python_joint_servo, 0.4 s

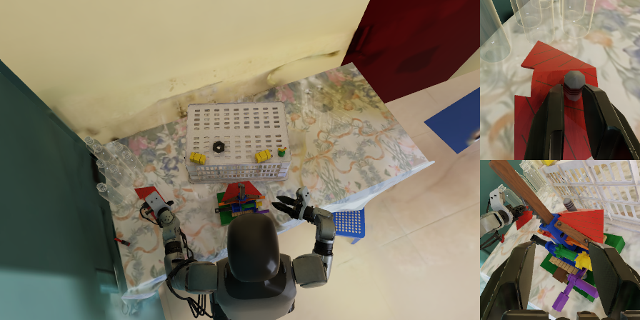R joints -14 -16 -25 -25 21 65 70, 250 -109 182, 49 84 -22, 62 -52 -59, 40. L joints -17 32 8 17 -40 12 26, 326 373 77, 73 55 -42, 59 -81 -2, 15. Camera -43 47 1163, 43 -3 -90, -6 -100 0
right.servo_j([-0.250, -0.280, -0.438, -0.434, 0.359, 1.137, 1.226])
right.gripper.move(0.040)
left.servo_j([-0.301, 0.567, 0.138, 0.293, -0.702, 0.211, 0.458])
left.gripper.move(0.015)

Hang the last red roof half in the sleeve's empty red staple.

left.servo_j([0.085, 0.702, 0.061, -0.028, -0.661, -0.027, 0.109])
left.gripper.move(0.000)
